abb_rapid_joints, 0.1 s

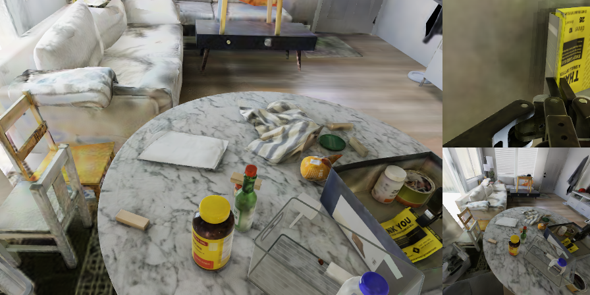R joints -14 17 -24 -137 55 128 -60, 400 -190 60, 21 51 -83, 32 77 55, 5. Camera 381 445 569, 59 -51 -62, -62 -79 6
MoveAbsJ [-13.9,16.6,-24.3,-137.2,54.5,128.0,-60.4], vmax, fine, tool0;
g_MoveTo 4.8;

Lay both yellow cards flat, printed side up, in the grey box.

MoveAbsJ [-14.2,18.7,-24.1,-134.9,54.6,127.8,-60.4], vmax, fine, tool0;
g_MoveTo 0.0;
